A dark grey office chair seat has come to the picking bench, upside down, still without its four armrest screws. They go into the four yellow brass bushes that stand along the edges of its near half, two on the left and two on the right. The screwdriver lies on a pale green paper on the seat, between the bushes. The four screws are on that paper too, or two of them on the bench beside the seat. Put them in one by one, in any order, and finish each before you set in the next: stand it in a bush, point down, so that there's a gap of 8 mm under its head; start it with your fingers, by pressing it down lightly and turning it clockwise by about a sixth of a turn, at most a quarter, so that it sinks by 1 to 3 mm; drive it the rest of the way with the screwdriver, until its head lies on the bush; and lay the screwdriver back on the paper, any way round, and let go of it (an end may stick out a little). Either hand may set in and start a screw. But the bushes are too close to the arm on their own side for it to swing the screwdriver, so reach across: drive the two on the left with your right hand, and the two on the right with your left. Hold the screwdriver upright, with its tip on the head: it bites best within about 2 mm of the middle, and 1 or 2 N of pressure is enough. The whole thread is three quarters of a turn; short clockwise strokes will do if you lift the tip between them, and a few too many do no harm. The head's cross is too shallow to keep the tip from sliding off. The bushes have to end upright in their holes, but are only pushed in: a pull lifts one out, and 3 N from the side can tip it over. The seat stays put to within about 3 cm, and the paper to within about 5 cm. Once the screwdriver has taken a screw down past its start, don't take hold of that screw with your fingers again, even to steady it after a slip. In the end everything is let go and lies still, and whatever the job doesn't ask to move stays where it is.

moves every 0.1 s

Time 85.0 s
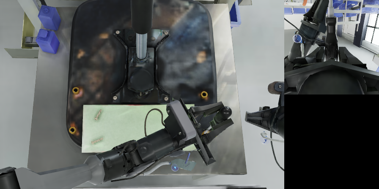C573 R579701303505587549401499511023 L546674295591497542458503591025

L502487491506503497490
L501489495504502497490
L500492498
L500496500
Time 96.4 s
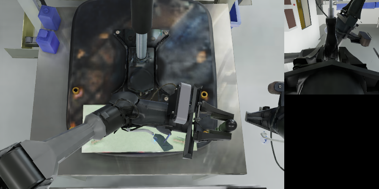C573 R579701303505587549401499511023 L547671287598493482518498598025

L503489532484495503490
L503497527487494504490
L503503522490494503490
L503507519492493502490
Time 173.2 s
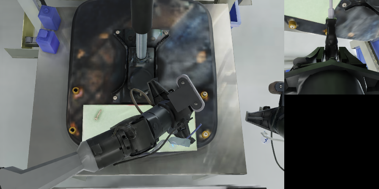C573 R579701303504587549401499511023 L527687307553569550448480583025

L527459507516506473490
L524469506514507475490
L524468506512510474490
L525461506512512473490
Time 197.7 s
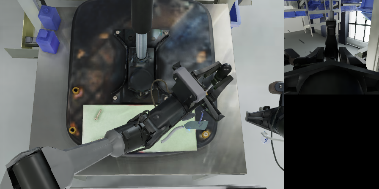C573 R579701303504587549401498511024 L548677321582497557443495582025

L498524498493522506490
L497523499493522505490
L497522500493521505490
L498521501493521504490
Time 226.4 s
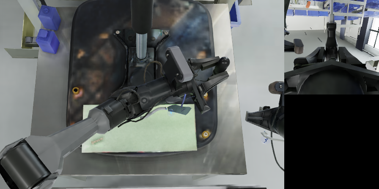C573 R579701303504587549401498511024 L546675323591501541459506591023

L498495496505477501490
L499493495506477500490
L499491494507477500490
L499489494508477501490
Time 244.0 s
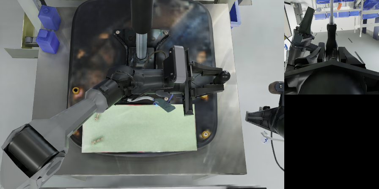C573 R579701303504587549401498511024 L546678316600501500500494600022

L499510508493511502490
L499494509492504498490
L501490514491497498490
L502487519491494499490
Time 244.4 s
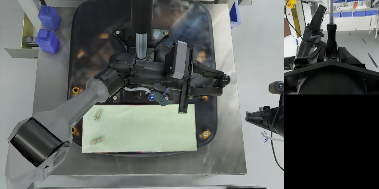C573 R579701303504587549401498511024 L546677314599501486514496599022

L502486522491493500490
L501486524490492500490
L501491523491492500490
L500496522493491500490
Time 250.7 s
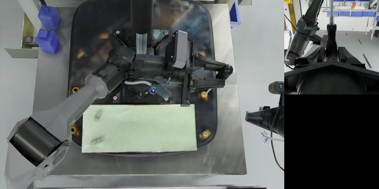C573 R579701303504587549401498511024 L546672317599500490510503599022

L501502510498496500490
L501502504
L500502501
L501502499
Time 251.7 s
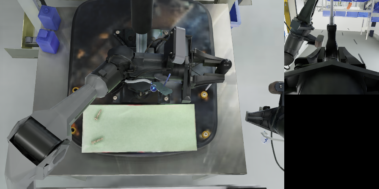C573 R579701303504587549401498511024 L545673320600500494506505600022

L500503499501485500490
L501502499502479500490
L501497498503477499490
L500494498504478499490
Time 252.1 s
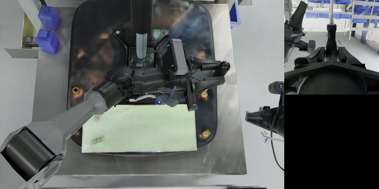C573 R579701303504587549401498511024 L546677321599502516483505598022

L499494497504478499490
L499495497504479499490
L500494495505479498490
L501491494506487498490
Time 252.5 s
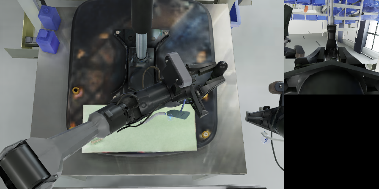C573 R579701303504587549401498511024 L545679322590504543457505590022

L501487493506495498490
L502486492506501498490
L503486490507504498490
L504486489508505498490
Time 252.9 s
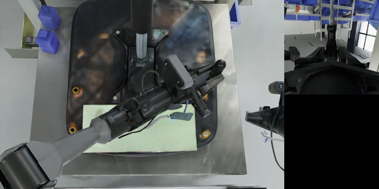C573 R579701303504587549401498511024 L544680323588505548452506588022

L505486488508505498490
L504486489507505498490
L504488491506504497490
L502490495504503497490
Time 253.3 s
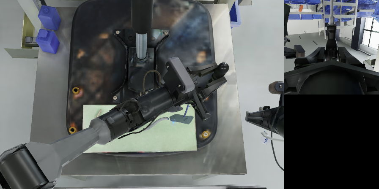C573 R579701303504587549401498511024 L545677320590502544456501590022

L501495498
hold
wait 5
L499504502
L499508503
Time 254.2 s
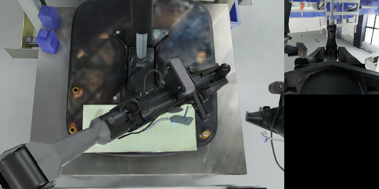C573 R579701303504587549401498511024 L545676319590500543457500590022

L499519503498499502490
L500529503497498505490
L500534504496505508490
L500534504497512509490
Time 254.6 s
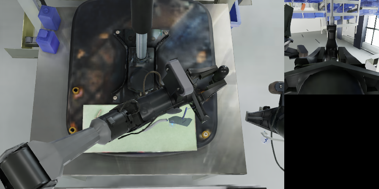C573 R579701303504587549401498511024 L545679319590501543457500590022

L500530503497519508490
L501528501498522508490
L501527501497522507490
L501527502496521507490
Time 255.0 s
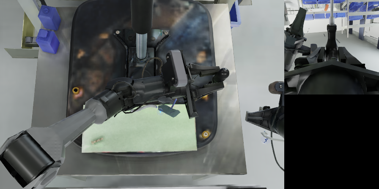C573 R579701303504587549401498511024 L545679318599501515485496599022

L501525502496520506490
L501523504495520506490
L501507505495512502490
L501491506494504498490
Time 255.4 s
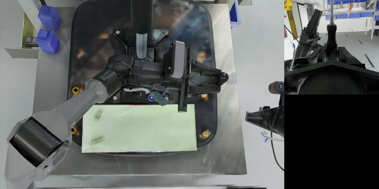C573 R579701303504587549401498511024 L545679315599502489511495599022

L502487510492497498490
L503484515492495498490
L503483519491494499490
L502483520492493499490
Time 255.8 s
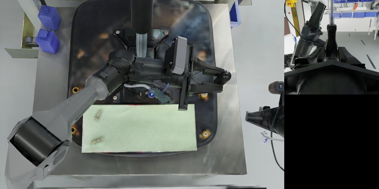C573 R579701303504587549401498511024 L545675315599501486514499599022

L502489519493493499490
L502494518494492499490
L502496518495492499490
L502498518495492499490
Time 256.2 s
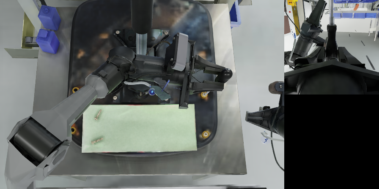C573 R579701303504587549401498511024 L545674315599502485515501599022

L502497518495492499490
L502498518495491498490
L502498517496492499490
L501499514497493499490
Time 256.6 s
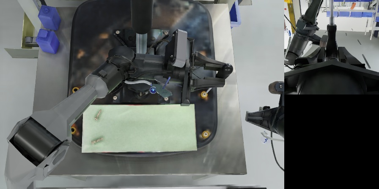C573 R579701303504587549401498511024 L546672318599500490510504599022

L501502509498496500490
L500502504
L500503501
L500502499
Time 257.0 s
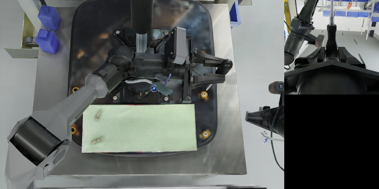C573 R579701303504587549401498511024 L546673320600499493507505600022

L500502499
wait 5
L500502500501493500490
L500503500501485500490
L500502501502479500490
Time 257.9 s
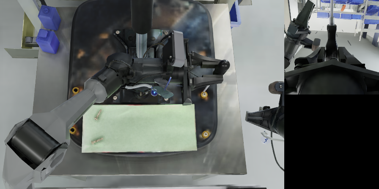C573 R579701303504587549401498511024 L545676321600502503497507600022

L501496498504478499490
L500492496505478498490
L500492495505478498490
L500492495505479498490
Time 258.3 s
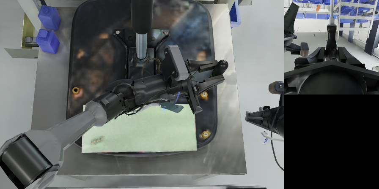C573 R579701303504587549401498511024 L545679322595503531469506595022

L501492494506480498490
L501489493506488498490
L502486491507496498490
L503485491507501498490
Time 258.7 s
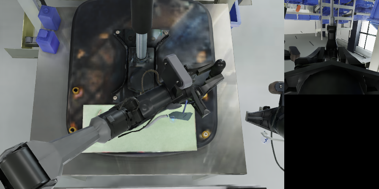C573 R579701303504587549401498511024 L544680323588504548452506588022

L504485489508504498490
L505486488508505498490
L506485487508506498490
L505484488508505497490
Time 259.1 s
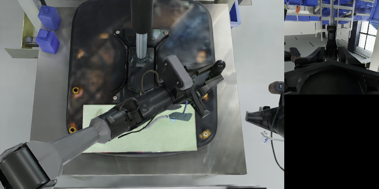C573 R579701303504587549401498511024 L544680322588505547453504588022

L504485490506504497490
L503488494504503497490
L501493498
L501497500
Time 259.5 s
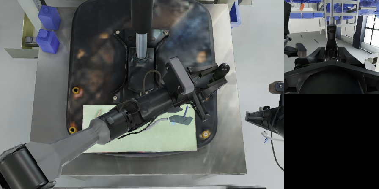C573 R579701303504587549401498511024 L545677320590501543457500590022

L500499502
L499499503
L500500502
L499500502
L499500502
L499501502
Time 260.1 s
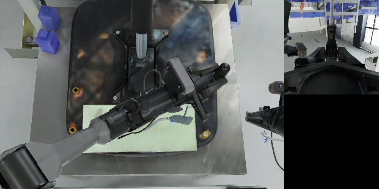C573 R579701303504587549401498511024 L545676320590500543457500590022

L499501502
L500505501
L500509501
L500519501499499502490
L499531503497499505490
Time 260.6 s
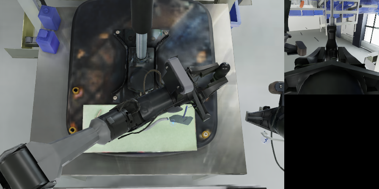C573 R579701303504587549401498511024 L545676320590499544456501590022

L499538503497506508490
L499538502497513510490
L500530500498519509490
L502528499499522508490
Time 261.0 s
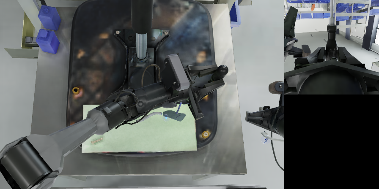C573 R579701303504587549401498511024 L545679320596501530470499596022

L502526499498522507490
L501524498497522506490
L500524499497521506490
L500523501496521506490
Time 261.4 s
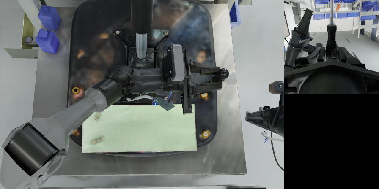C573 R579701303504587549401498511024 L545680318600501505495497600022

L500507502495513502490
L500491504494505498490
L501488509493498498490
L502485514493495498490
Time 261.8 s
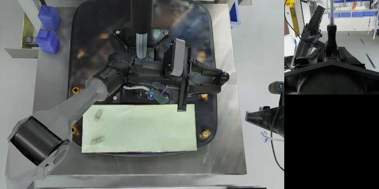C573 R579701303504587549401498511024 L545677315599500487513498599022

L502486517492494500490
L502486518492493500490
L502491518493493500490
L501495517495492500490
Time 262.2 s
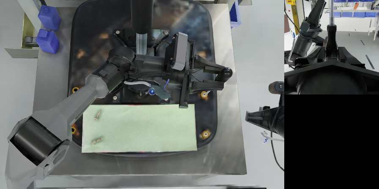C573 R579701303504587549401498511024 L545673315599500486514502599022

L501498516496492499490
L501500516496492499490
L502500516496492499490
L502499516496492499490
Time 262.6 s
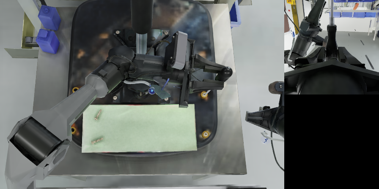C573 R579701303504587549401498511024 L545673316599500486514503599022

L501500515496492500490
L501501513497494500490
L501502508498496500490
L500502503
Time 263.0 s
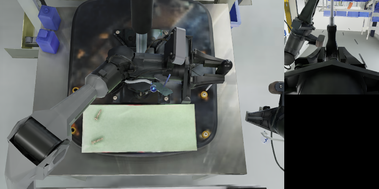C573 R579701303504587549401498511024 L546673320600499493507505600022

L500502501
hold
hold
hold
L500494500498499501490
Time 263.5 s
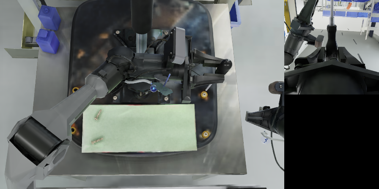C573 R579701303504587549401498511024 L546673320600499493507506600022

L500488501496497502490
L498491501491493503490
L497494501488490503490
L497499498485489504490
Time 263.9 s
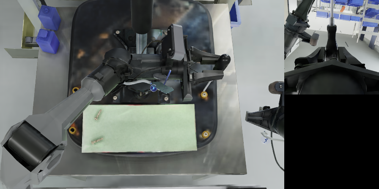C573 R579701303504587549401498511024 L544672322600503502497516599022

L498503497484488504490
L497505497484487504490
L496505497485487504490
L495506496485487504490
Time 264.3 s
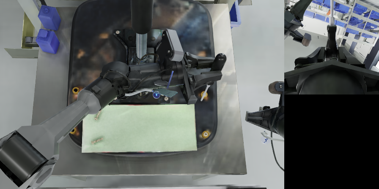C573 R579701303504587549401498511024 L542674322598509517481533592022

L494507496485487504490
L494508494486487504490
L493508494487488504490
L492509493487488505490
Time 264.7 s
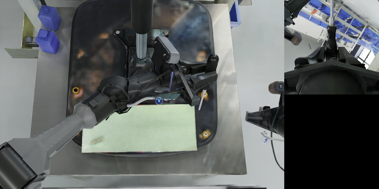C573 R579701303504587549401498511024 L539677322593517532464548580022

L492509493488488505490
L490518493488488506490
L489528493488488507490
L488526493488488508490
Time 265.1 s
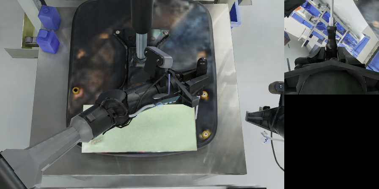C573 R579701303504587549401498511024 L535684321585528544448558562022

L488520492489488507490
L488512491490488506490
L488509491490488506490
L488509491491489506490
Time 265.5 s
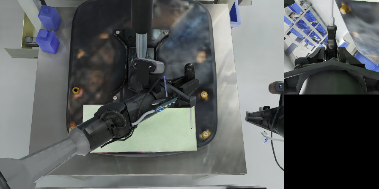C573 R579701303504587549401498511024 L529689319574541554435564540022

L487510492492490507490
L486510493492489507490
L485511494492489507490
L487502494492489506490
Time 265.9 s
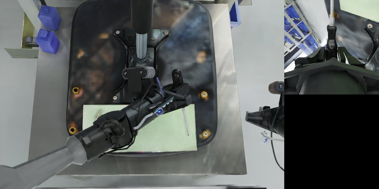C573 R579701303504587549401498511024 L522692317562553558427566516022

L489492495493489504490
L488493496494490505490
L486498498494490506490
L484505499493489507490
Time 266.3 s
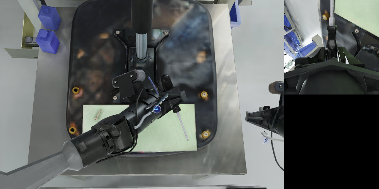C573 R579701303504587549401498511024 L517692314552563558425566495022

L482509500492488508490
L482509500492488508490
L481508501493488508490
L480509501493488509490
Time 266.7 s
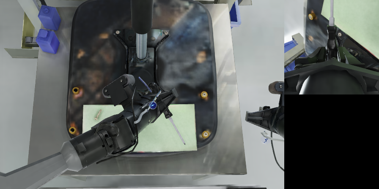C573 R579701303504587549401498511024 L510696310538576552426559468022

L479510502492487509490
L478511502492487509490
L477512503492486510490
L476514504491486511490
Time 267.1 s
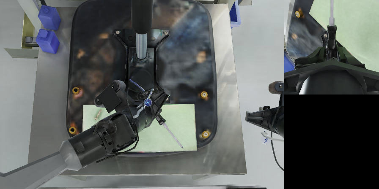C573 R579701303504587549401498511024 L504698306528586543431549447022

L474516505490485511490
L474520504490485512490
L474522504490485513490
L479518507494490512490
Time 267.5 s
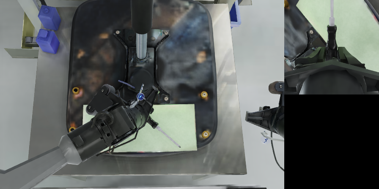C573 R579701303504587549401498511024 L499701302519593532440537429021

L480516508495491512490
L480516508495491511490
L480516508494490512490
L482518508497493512490
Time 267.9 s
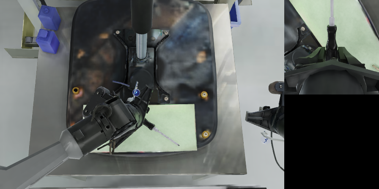C573 R579701303504587549401498511024 L496703301515596524448528420021

L484519509499496511490
L485520510501498511490
L485522510501499511490
L485523509501499511490
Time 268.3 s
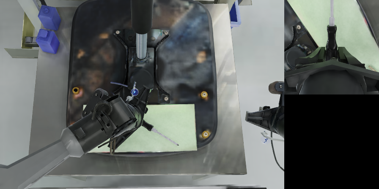C573 R579701303504587549401498511024 L495705300513597521450525417021

L486521510501499511490
L487518511502500511490
L488516512503501510490
L488515512504501510490
